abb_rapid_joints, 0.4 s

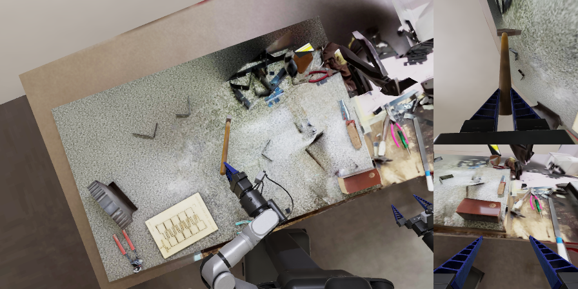R joints 39 -65 -59 -123 -105 57 -115, 339 -424 126, 75 29 -59, 38 -92 3, 103. L joints 56 138 73 -118 46 84 97, 533 359 239, 78 48 -42, -53 13 -84, 24. Camera 568 389 1479, 4 0 -100, -4 -100 0
T_ROB_R: MoveAbsJ [39.0,-65.5,-58.5,-122.9,-105.0,57.5,-114.8], vmax, fine, tool0;
T_ROB_R: g_MoveTo 103.4;
T_ROB_L: MoveAbsJ [56.0,138.0,73.4,-118.2,45.5,83.6,97.2], vmax, fine, tool0;
T_ROB_L: g_MoveTo 24.0;

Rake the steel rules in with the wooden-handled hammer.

T_ROB_L: MoveAbsJ [64.5,146.3,70.3,-99.5,40.1,82.8,87.1], vmax, fine, tool0;
T_ROB_L: g_MoveTo 0.0;
